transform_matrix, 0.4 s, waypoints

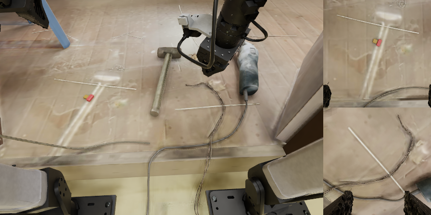R 286 -142 188, 24 7 -97, 77 -62 15, 50. L 276 248 320, 44 -2 -90, -3 -100 1, 94. Camera -78 -10 483, 63 0 -78, -4 -100 -3
right matrix: 0.587 0.772 0.243 0.286 0.783 -0.617 0.070 -0.142 0.204 0.149 -0.968 0.188; gripper: 0.050
left matrix: 0.896 -0.029 0.444 0.276 -0.020 -1.000 -0.024 0.248 0.445 0.013 -0.896 0.320; gripper: 0.094

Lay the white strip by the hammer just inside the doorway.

right matrix: 0.230 0.941 0.247 0.297 0.966 -0.252 0.060 -0.138 0.118 0.225 -0.967 0.139
